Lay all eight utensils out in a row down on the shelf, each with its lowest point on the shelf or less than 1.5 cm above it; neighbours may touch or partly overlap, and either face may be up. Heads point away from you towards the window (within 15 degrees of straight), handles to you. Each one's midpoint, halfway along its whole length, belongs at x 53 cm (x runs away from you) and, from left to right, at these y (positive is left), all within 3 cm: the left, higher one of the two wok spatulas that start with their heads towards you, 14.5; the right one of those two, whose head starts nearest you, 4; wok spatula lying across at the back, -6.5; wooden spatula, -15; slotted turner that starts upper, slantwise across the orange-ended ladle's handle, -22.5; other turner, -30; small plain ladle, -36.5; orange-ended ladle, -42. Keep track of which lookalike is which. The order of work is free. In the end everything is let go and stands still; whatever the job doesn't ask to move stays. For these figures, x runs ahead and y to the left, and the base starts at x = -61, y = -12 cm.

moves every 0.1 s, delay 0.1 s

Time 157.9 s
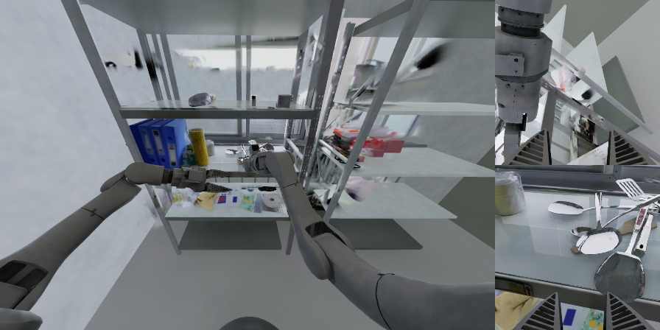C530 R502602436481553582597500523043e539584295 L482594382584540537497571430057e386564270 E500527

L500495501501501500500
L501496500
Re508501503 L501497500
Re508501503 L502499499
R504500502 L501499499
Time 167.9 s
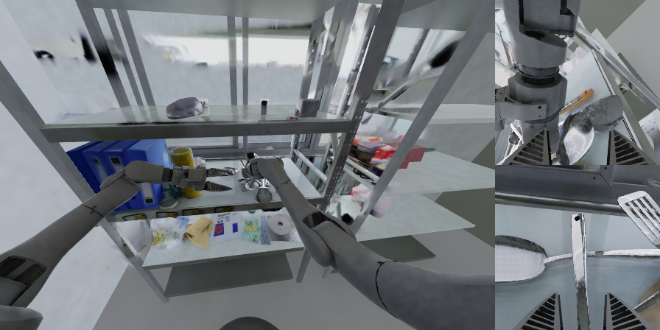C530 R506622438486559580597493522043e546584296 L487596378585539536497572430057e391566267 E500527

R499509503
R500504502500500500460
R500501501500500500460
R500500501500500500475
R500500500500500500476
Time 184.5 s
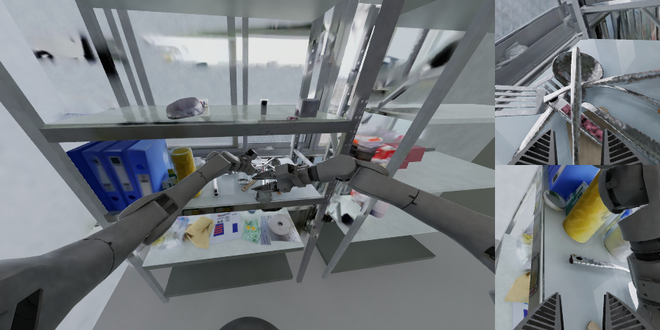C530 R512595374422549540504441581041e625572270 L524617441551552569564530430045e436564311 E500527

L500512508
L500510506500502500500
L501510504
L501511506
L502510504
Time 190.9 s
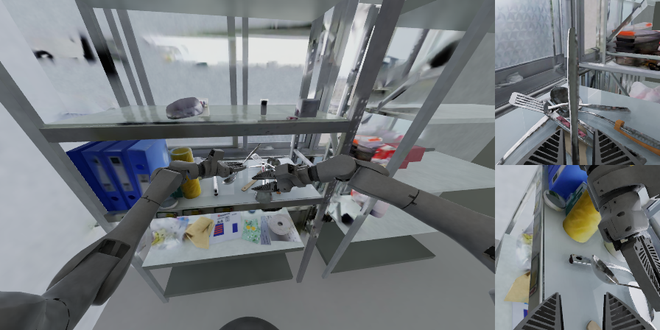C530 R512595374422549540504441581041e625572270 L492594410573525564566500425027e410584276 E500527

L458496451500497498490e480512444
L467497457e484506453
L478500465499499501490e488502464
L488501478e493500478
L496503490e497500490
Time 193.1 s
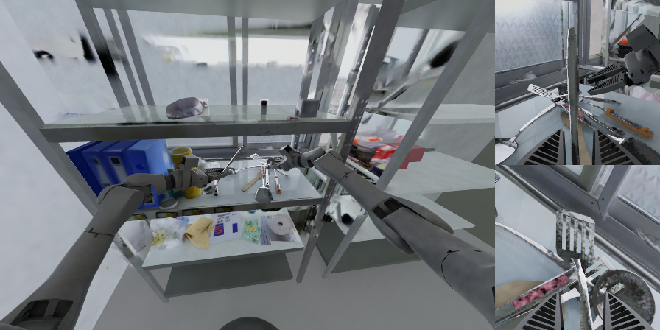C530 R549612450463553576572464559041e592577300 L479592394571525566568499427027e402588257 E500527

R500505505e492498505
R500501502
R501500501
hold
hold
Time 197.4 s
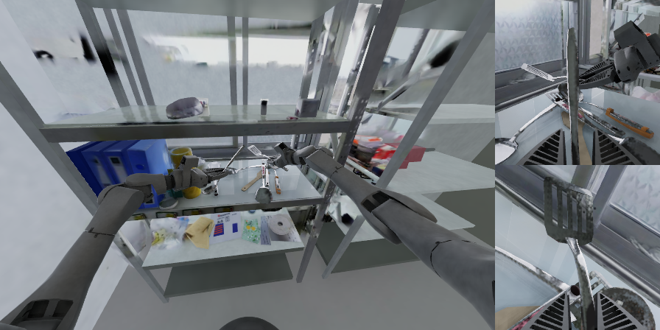C530 R537602453462544582574461555025e590576302 L479592394571525566568499427027e402588257 E500527

R450467490511498505490e509503494
R447471483510498506490e510503493
R446474476508498508490e511503492
R448481469505499509490e511503492
R452489462503500510490e512503491
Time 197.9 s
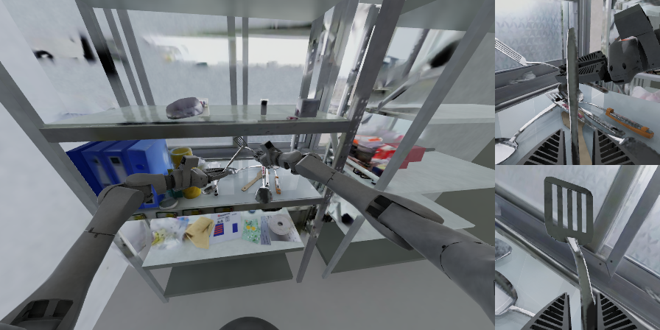C530 R511592442456528585578465552025e595577298 L479592394571525566568499427027e402588257 E500527

R457498457500501510490e513503490
R465505454498502510490e513502490
R473514451495503509490e513502490
R480520451493504507490e512501491
R486524452492504506490e511501491
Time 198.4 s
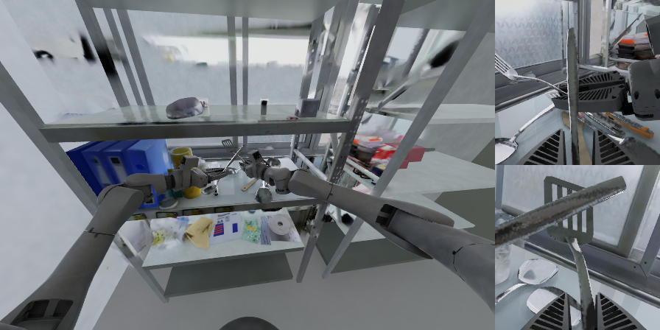C530 R497598420456528585584481550025e600578294 L479592394571525566568499427027e403588257 E500527

R491525454491504505490e510501492
R497523459491504503490e508500493
R499521465493504501490e507500494
R501517474495503501490e505500496
R500509485497502501490e503500497
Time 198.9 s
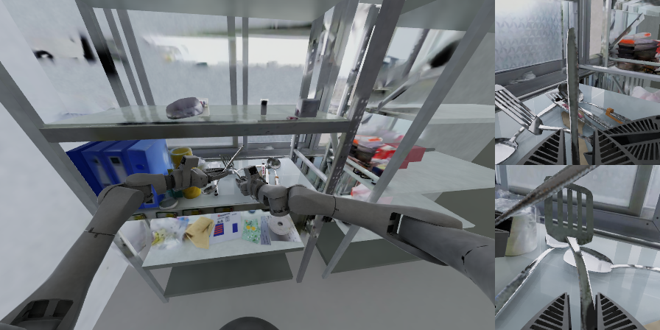C530 R494611400459539583588492547025e604579291 L479592394571525566568499427027e403588257 E500527

R501502495e501500499
hold
hold
hold
hold
hold
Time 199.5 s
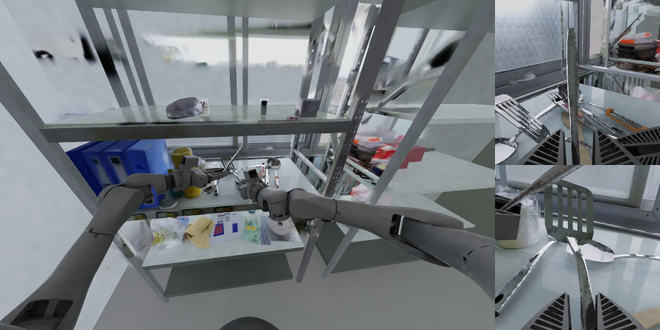C530 R495611399460539583588493546025e604579291 L479592394571525566568499427027e403588257 E500527

R500505502498500499507
R499511503495500498500
R498514503494500497500
R498510503496500497500
R499509504496501497500
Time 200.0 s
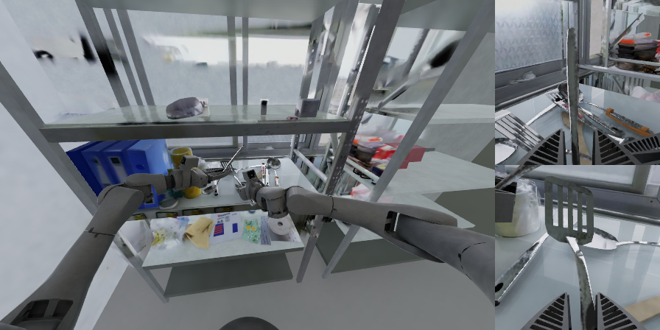C530 R494617399462546580588493546025e602578293 L479592394571525566568499427027e403588257 E500527

R499511504495501497500
R498512505495500497500
R499509505496500498500
R499509503496500498500
R499511501496500497500
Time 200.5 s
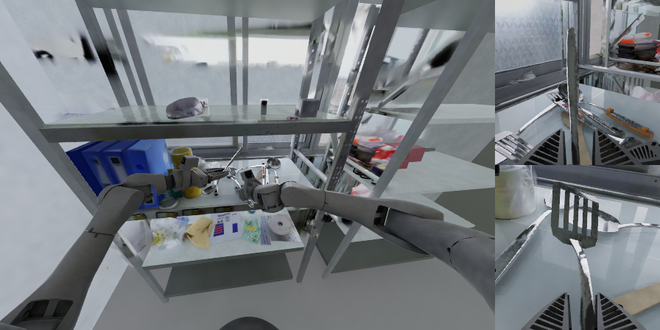C530 R494623400465555576589494546025e598578296 L479592394571525566568499427027e403588257 E500527

R500511501496500497500e491504503
R500510501e493506499
R499512499
R499509498500500500516
R500505499500500500516
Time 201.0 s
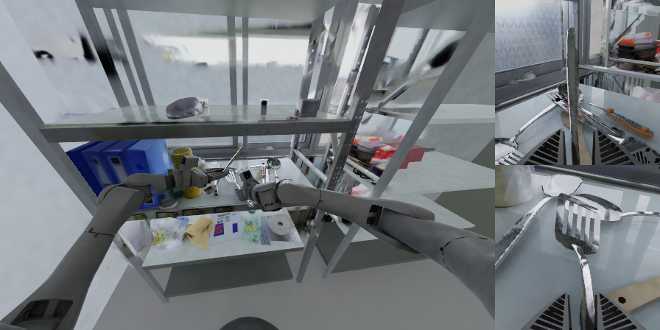C530 R494627401466557575589493546033e595579297 L479592394571525566568499427027e402588257 E500527

R500503499500500500511
R499502499
R499502499
hold
hold
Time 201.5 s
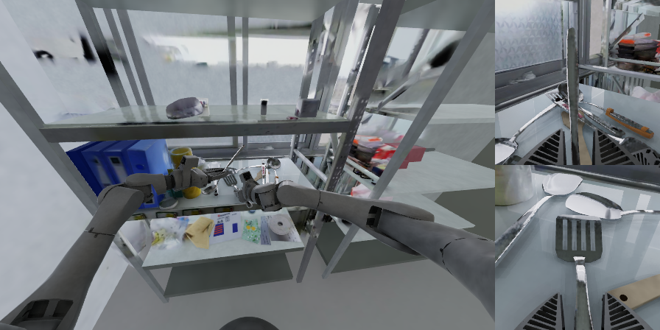C530 R493627400465557574588493547039e597578296 L479592394571525566568499427027e402588257 E500527

R504477503503495502500
R507453506507491504500
R510461509506495502500
R507485506
R501496502
R501497501
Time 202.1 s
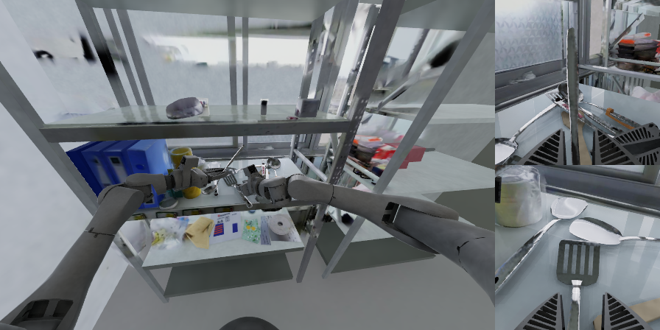C530 R495617402459552575585493552039e602575296 L479592394571525566568499427027e403588257 E500527

R501497501
R501497501
R501498501
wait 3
R501496505501500500500e499501500
R504487518503502501500e493505501
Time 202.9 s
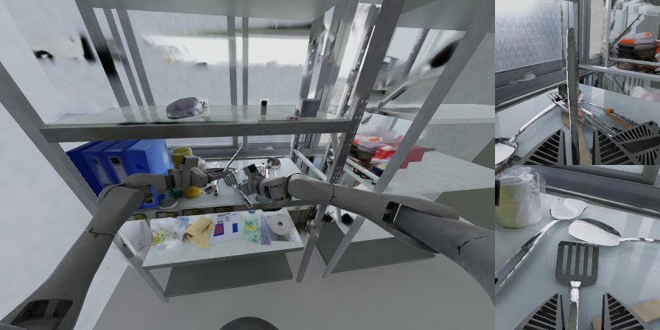C530 R496613404459551576586492551039e600576296 L479592394571525566568499427026e402588257 E500527

R510477534506506501500e484510503
R517473545507509501500e476514504
R530473552506513501500e470517503
R545480554503516501500e466519502
R559495549500518501500e464519499
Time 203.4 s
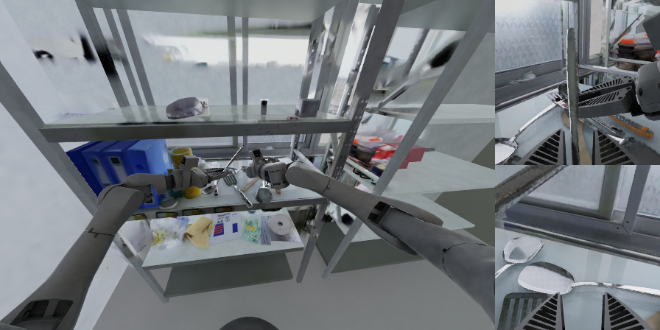C530 R514596431477540589595489530039e589581297 L479592394571525566568499427026e402588257 E500527

R569514540496520502500e465519496
R574534526492520503500e467518493
R572548513490519502500e470516492
R562557501488516502500e475514492
R546553494489512502500e481510493
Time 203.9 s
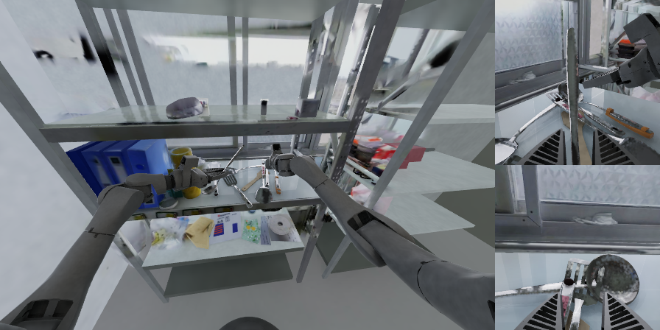C530 R550610442504551586600495499039e577587296 L479592394571525566568499427026e402588257 E500527

R527537492493507501500e488507494
R509520494497503500500e494504496
R501509497
R500504499
R500503499
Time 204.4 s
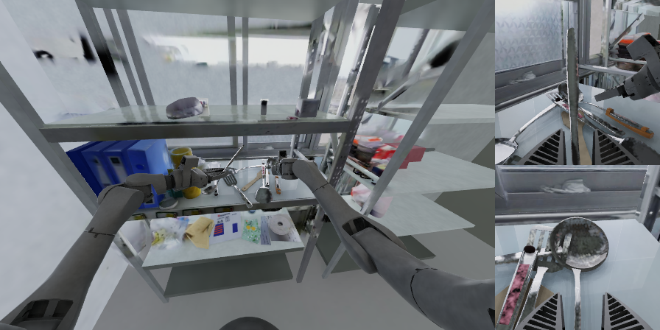C530 R555617440507554584600495494039e573589295 L479592394571525566568499427026e402588257 E500527

R500503499
hold
hold
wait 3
R500506502
R500512503499499500500
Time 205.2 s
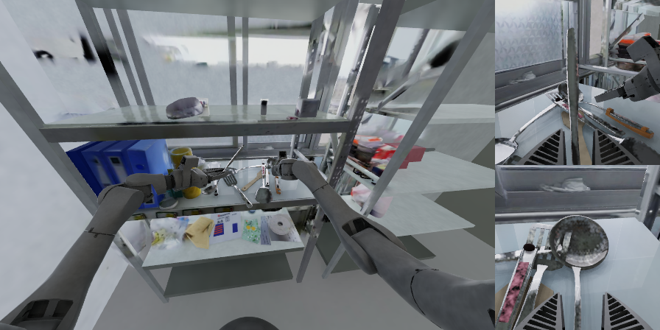C530 R555619440508555583600495494039e573589294 L479592394571525566568499427026e402588257 E500527

R498514503
R500512503
R500509504501499501500
R500508503
R502509502
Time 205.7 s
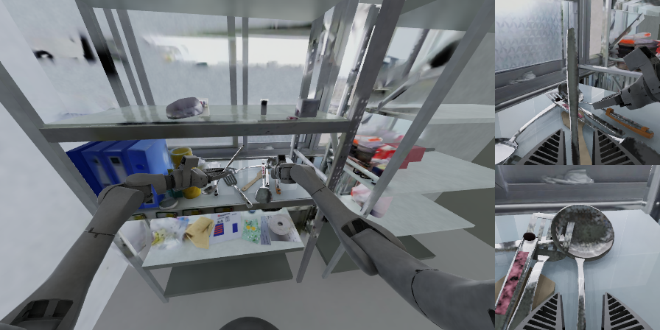C530 R554624442506555584600496496039e573590294 L479592394571525566568499427026e402588257 E500527

R501509502
R501508502
R501507502
R500505502
R500502501500499500461
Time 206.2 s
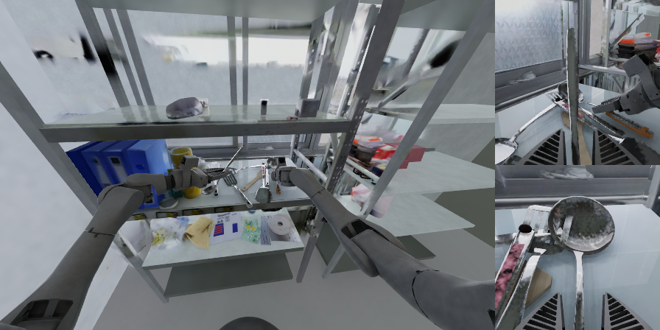C530 R555628442506555583600495495039e573590293 L479592394571525566568499427026e402588257 E500527

R499499501500499500461
R500499501500500500476
R500499500500500500477
R500499500500500500477
R506488501
R512477502
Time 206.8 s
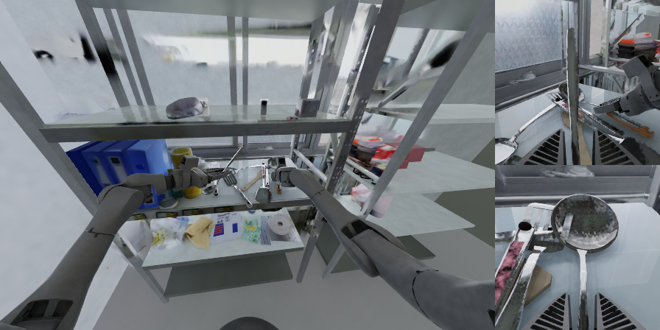C530 R555628442505555583600495497024e574590294 L479592394571525566568499427026e402588257 E500527

R511480503
R505490502
R501497500
R501497501
R502498501
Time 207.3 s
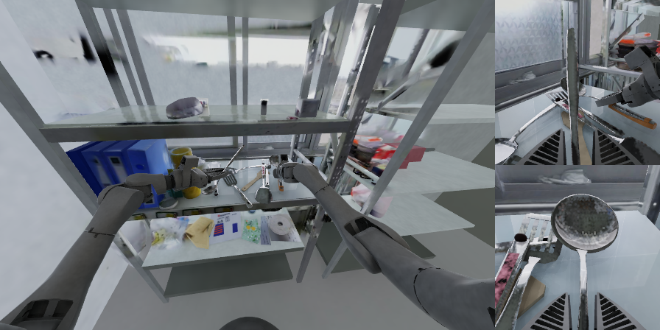C530 R557623443506555583600495496024e575589295 L479592394571525566568499427026e402588257 E500527

R502498501
R501498500
hold
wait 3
R506500503
R511500505
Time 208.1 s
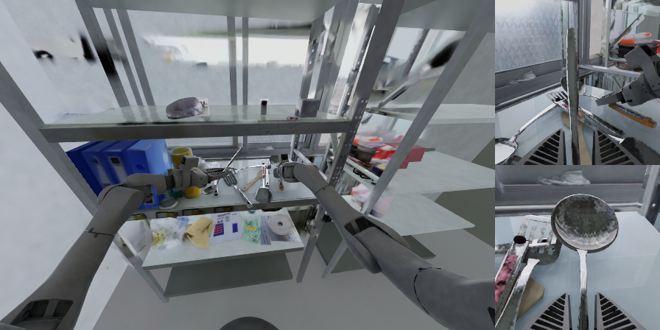C530 R558623443506555583600495496024e576589295 L479592394571525566568499427026e402588257 E500527

R515500506500499500490
R515499507
R517498507
R516497507501499500490
R516497507
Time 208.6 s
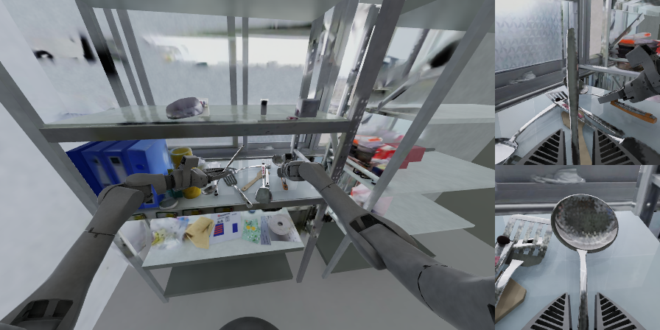C530 R564624445504556583600496498024e579587296 L479592394571525566568499427026e402588257 E500527

R515498507
R514498507
R514498507500499499490
R515498507
R515499507
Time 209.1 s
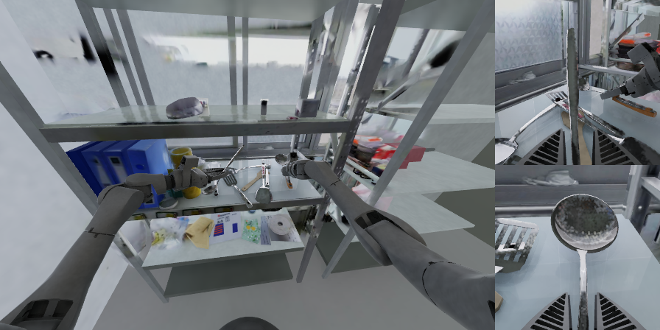C530 R572623448503556583600496499024e583585297 L479592394571525566568499427026e402588257 E500527

R514500506501499500490
R514499507
R516499507
R513499506
R512500506500499499490
